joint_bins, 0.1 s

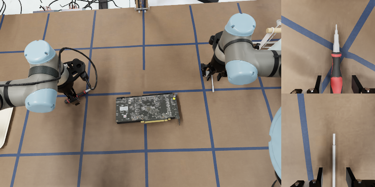R joints 85 -61 104 -133 -90 0, 603 -293 16, 0 0 -100, -8 -100 0, 39. L joints -85 -113 -114 -42 91 65, 541 284 16, 0 -1 -100, -87 -50 0, 49. Camera 180 -19 810, 42 3 -91, -2 -100 -5

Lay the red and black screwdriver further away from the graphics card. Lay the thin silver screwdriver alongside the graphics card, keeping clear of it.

128 128 128 128 128 128 0 128 128 128 128 128 128 22
